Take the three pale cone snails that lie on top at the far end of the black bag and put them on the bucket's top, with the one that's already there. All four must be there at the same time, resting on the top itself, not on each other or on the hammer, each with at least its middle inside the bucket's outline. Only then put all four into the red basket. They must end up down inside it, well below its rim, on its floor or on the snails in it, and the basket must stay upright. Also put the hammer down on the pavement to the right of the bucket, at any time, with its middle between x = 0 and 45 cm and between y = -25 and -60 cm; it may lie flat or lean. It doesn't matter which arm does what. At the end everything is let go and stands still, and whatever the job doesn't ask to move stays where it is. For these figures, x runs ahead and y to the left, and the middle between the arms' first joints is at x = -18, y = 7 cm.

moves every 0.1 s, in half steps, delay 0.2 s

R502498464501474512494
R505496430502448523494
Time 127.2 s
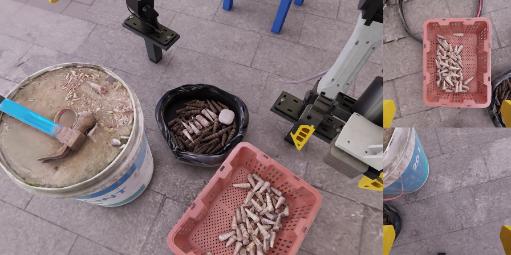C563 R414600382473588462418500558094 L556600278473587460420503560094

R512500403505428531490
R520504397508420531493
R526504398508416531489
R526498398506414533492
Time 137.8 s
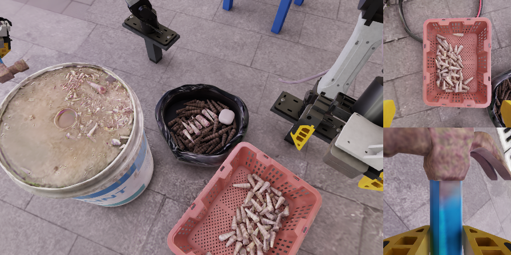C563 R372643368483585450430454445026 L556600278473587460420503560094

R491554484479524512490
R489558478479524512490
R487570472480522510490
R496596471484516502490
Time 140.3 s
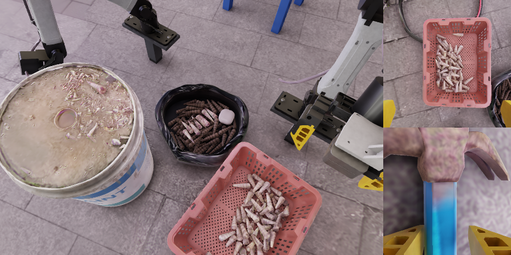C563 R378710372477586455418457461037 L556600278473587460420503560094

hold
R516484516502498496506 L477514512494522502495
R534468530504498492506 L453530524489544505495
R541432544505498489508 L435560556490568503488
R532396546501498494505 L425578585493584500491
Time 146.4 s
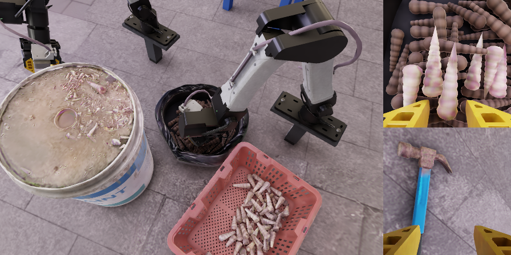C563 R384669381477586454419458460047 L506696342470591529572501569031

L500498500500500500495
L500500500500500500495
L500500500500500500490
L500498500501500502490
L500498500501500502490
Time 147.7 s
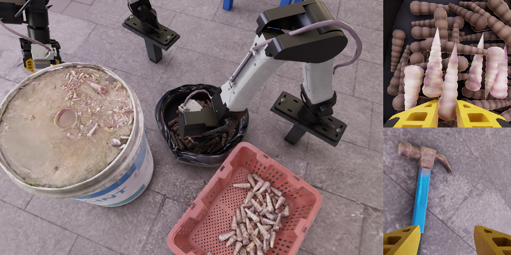C563 R383669382477586454419458460047 L506696342470591529572502569014

hold
L493482497499500506500
L485462496498498511500
L491442494499492508500
L497424492498484504500
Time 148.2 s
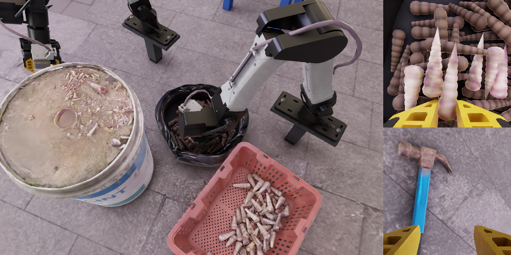C563 R383669382477586454419458460047 L506696342469591529572502569014

L504398492499470498500
L505376489499458498500
L492350489498450504500
L482336486497446507500
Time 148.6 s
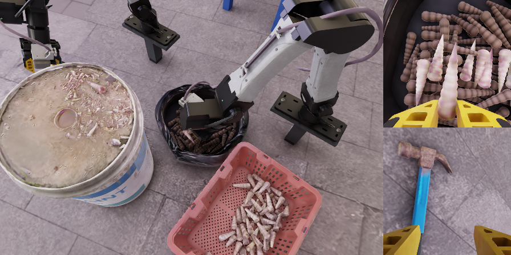C563 R383669382477586454419458460047 L508682341469591526564500576014

L484334487499444508500
L486336488499444508500
L487336485497444507500
L484334482497446507500
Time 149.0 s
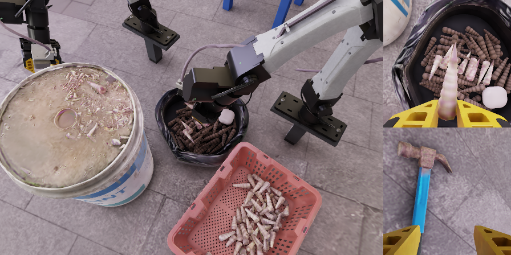C563 R383669382477586454419458460047 L507659340463591518546501589014

L474334474497442510500
L471334469497438510500
L443338465500438514500
L413348461503440518500
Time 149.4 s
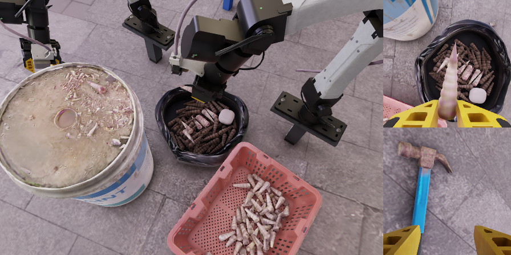C563 R383669382477586454419458460047 L505628338458591506519502598014

L388404447501448512500
L378448435501458504500
L366486426498466504500
L358500417497472510500
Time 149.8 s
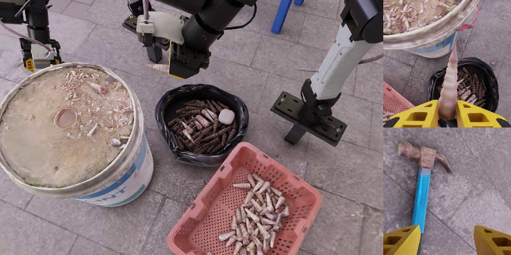C563 R383669382477586454419458460047 L489607333450586498496500600014

L393522429495478506500
L426540445496484501500
L464546464498490497500
L483546473498492497500
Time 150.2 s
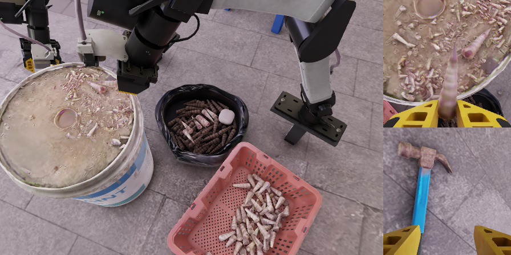C563 R383669382477586454419458460047 L466611323449585492485500599014

L501544477497494492500
L513546484499494488500
L512526482497494492500
L512516482498494494500
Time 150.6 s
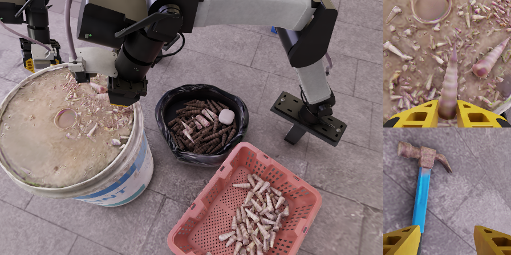C563 R383669382477586454419458460047 L462617322450586492484500599014

L510506483498494497500
L510506483498494497500
L510506483498494497519
L510506483498494497519
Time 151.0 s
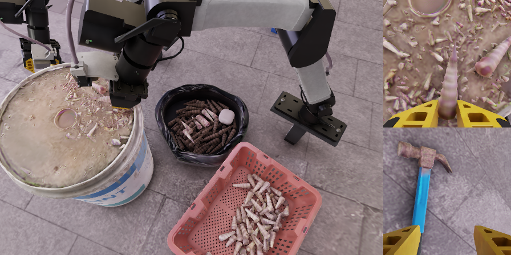C563 R383669382477586454419458460047 L463619322451587492484500599014

L508504484498494497510
L507500490
L504498495
L504498499
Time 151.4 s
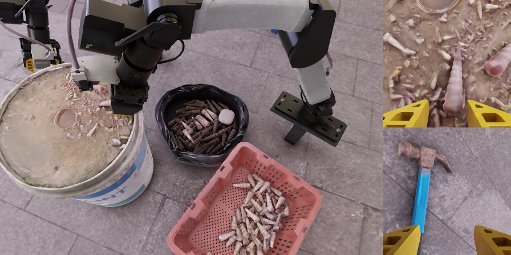C563 R383669382477586454419458460047 L463619320452587490481501598032

hold
hold
hold
hold
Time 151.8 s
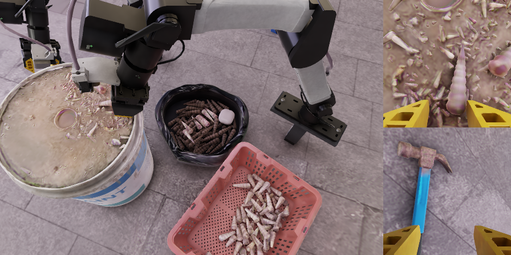C563 R383669382477586454419458460047 L464620320453588490481501598032

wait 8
L507468503499502508500
L513440505497502517500
L533416516500512520500
L546404526500520520500
L584430536501538509500
L616466542502554496500
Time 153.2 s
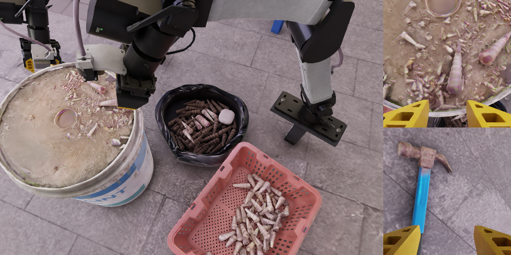C563 R383669382477586454419458460047 L468610321447584489482501598032

L618492534496568498500
L599500528490578507500
L575548523487582506495
L558592520483584504495
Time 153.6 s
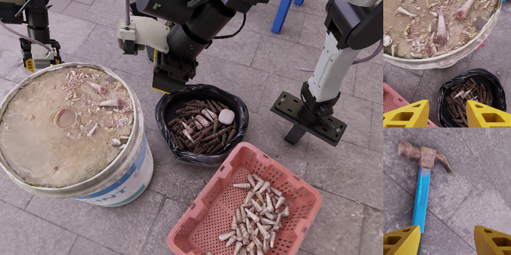C563 R383669382477586454419458460047 L488603324445584500502501600032

L538636519486580498495
L527656517487576495500
L514660517489574495500
L512658516489572495500
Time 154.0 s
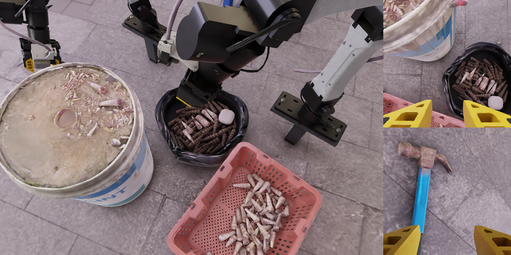C563 R383669382477586454419458460047 L499622326450585515540508591025

L499658513489568498500
L493670510492564496500
L496672518497552492500
L500668527502542489500
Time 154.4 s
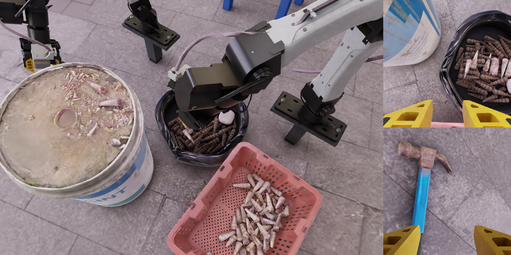C563 R383669382477586454419458460047 L500643326456587521563513576025

L507646537506528488500
L510628542508520487500
L515602548511514487500
L518586546511512485500
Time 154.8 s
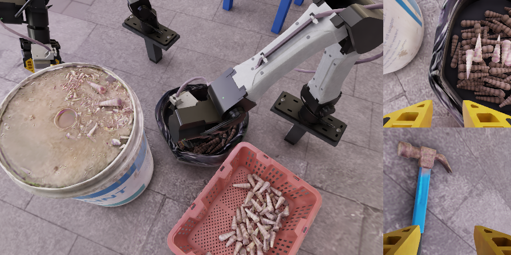C563 R383669382477586454419458460047 L500668327463589525575512565025

L516558536509508489500
L510538527509508491500
L505524521507506495500
L502522520508506497500
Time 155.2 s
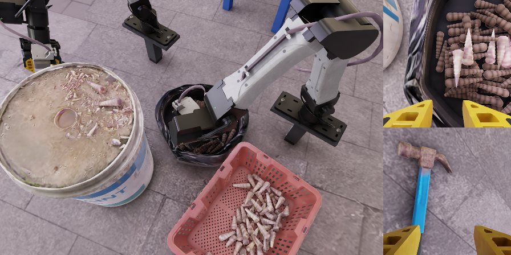C563 R383669382477586454419458460047 L502678331469591528578507563025

L502522520508506497500
L505522521507506495500
L506518518507504495500
L502510513504504499500
L500504507
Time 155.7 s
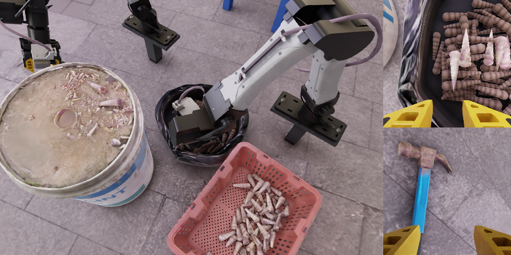C563 R383669382477586454419458460047 L502680332471591530579505562025

L501502504
hold
hold
hold
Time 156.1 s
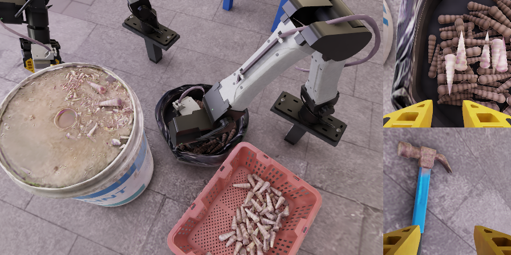C563 R383669382477586454419458460047 L502681333471590532579504561025

hold
L490524503
L479546508
L486560512501498494500
L495556513501496492500
L496542508503494493500
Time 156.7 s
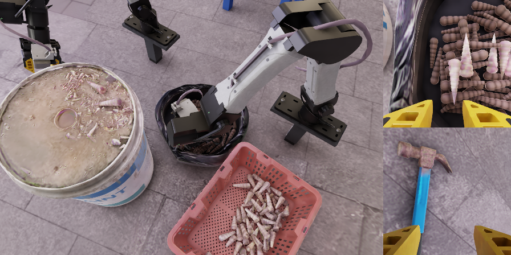C563 R383669382477586454419458460047 L500687335471590532581505559025

L499534506501494494500
L500526503501494494500
L502520503501494494500
L501512502501494494500
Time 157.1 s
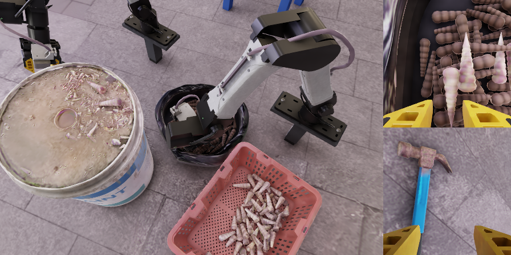C563 R383669382477586454419458460047 L499694337473590533581502559025

L499506498499494496500
hold
L498500497
L497498495
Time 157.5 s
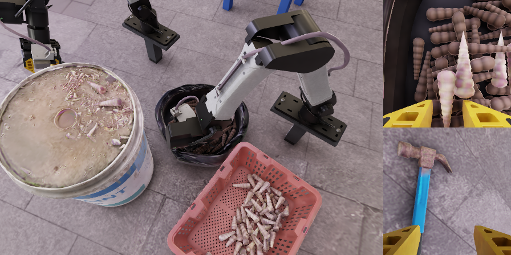C563 R383669382477586454419458460047 L500696337474591534581501559025

L497498495
L498498494
L498500494
L497498495
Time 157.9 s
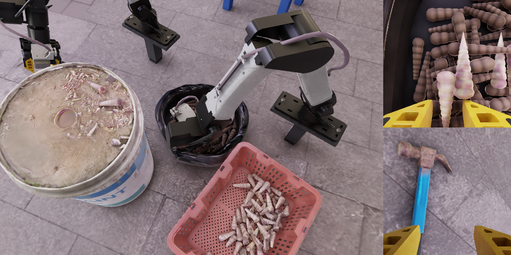C563 R383669382477586454419458460047 L500696338474591534580500560025

L497498495
L497498495
L497498495
L497498495
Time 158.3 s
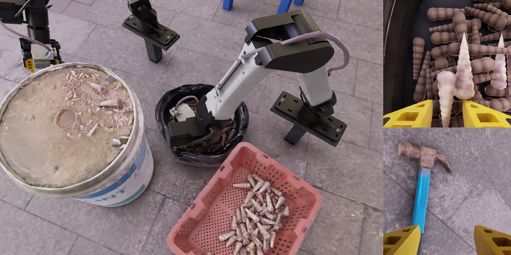C563 R383669382477586454419458460047 L500696338474591534579500561025

L497498495498500501495
L498498497498500501495
L499498498501500502490
L499498498501500502490
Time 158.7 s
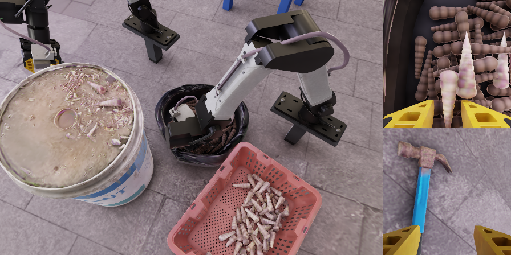C563 R383669382477586454419458460047 L500696337474591532579501561021

L500498500501502502492
L501498502501502502494
L500498503503502500495
L500498503503500500495
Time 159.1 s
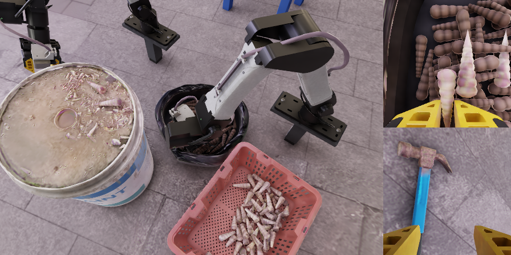C563 R383669382477586454419458460047 L500696337474591532579501561010

L498498501501502502495
L500498503501502502495
L500498503501502502505
hold
hold
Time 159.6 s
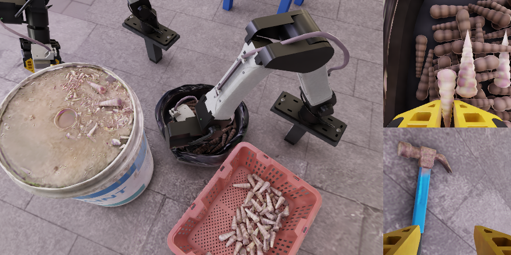C563 R383669382477586454419458460047 L500696337474591532579501561009

hold
L492480499501498504500
L485460496499496508500
L485434493499486508500
